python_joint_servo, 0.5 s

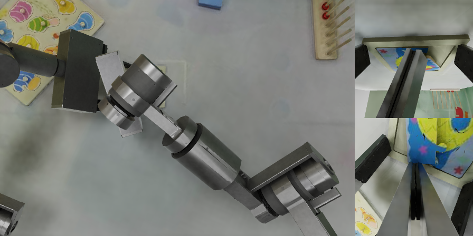R joints 156 -113 -131 -49 21 94 122, 535 77 33, 33 11 -94, -90 -25 -35, 0. L joints -121 -98 116 -81 -44 93 -122, 533 73 22, -7 -65 -76, 100 -10 0, 94. Camera 380 -38 789, 9 -2 -100, -2 -100 2
right.servo_j([2.731, -1.975, -2.280, -0.861, 0.361, 1.632, 2.127])
right.gripper.move(0.000)
left.servo_j([-2.110, -1.706, 2.028, -1.417, -0.775, 1.617, -2.129])
left.gripper.move(0.094)

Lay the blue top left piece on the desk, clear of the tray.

right.servo_j([2.672, -1.908, -2.288, -0.981, 0.442, 1.641, 1.991])
left.servo_j([-2.119, -1.684, 2.066, -1.413, -0.796, 1.599, -2.167])
